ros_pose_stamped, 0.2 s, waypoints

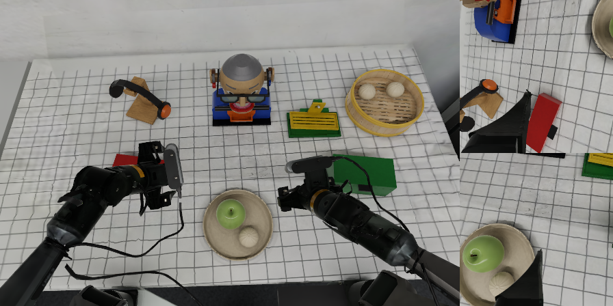R 242 -150 156, 51 15 -85, 19 -98 -6, 79. L 284 161 194, 45 -28 -84, -89 -12 -44, 93. Camera 4 3 857, 44 1 -90, -3 -100 -3
right_pose: {position: {x: 0.2419, y: -0.1503, z: 0.1561}, orientation: {x: -0.957, y: -0.083, z: -0.272, w: 0.053}}
right_gripper: {position: 0.0792}
left_pose: {position: {x: 0.2841, y: 0.1611, z: 0.1936}, orientation: {x: -0.698, y: 0.659, z: -0.273, w: 0.056}}
left_gripper: {position: 0.0926}

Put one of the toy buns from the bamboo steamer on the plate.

right_pose: {position: {x: 0.2474, y: -0.1535, z: 0.1661}, orientation: {x: -0.954, y: -0.076, z: -0.283, w: 0.064}}
right_gripper: {position: 0.0796}
left_gripper: {position: 0.0932}
